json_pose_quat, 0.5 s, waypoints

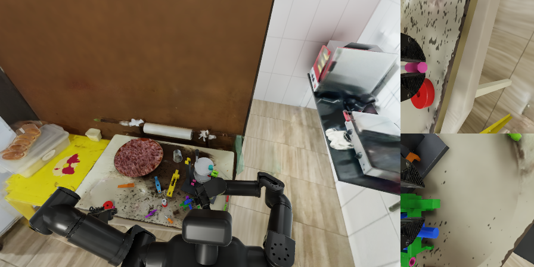R 362 38 62, 23 11 -97, -42 91 0, 41. L 290 540 66, 50 12 -86, -22 97 0, 15. Camera -121 26 1207, 68 1 -73, 4 -100 2
{"right": {"position": [0.362, 0.038, 0.062], "rotation": [0.128, -0.214, 0.968, 0.029], "gripper": 0.041}, "left": {"position": [0.290, 0.540, 0.066], "rotation": [0.263, -0.108, 0.958, 0.031], "gripper": 0.015}}

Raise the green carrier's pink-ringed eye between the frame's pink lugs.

{"right": {"position": [0.362, 0.040, 0.047], "rotation": [0.126, -0.215, 0.968, 0.030], "gripper": 0.040}, "left": {"gripper": 0.000}}
